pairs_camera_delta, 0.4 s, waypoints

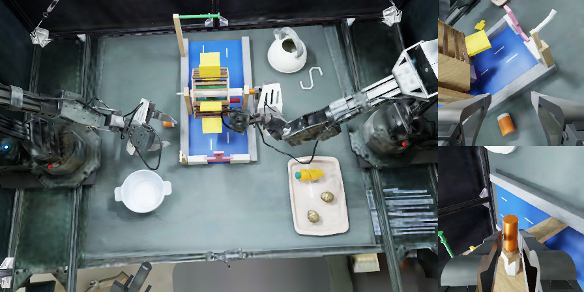R 107 -147 937, -30 -57 77, 1 80 60, 16. L -141 -39 966, 78 16 60, -35 91 21, 55. Camera 970, -1 -32 -95

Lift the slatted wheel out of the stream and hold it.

R: position x=+3 y=+1 z=+4 rotation rx=-0.1 ry=+1.4 rz=-0.1 grip=-8 | L: position x=+25 y=+2 z=-27 rotation rx=+14.0 ry=+6.3 rz=+8.4 grip=+8
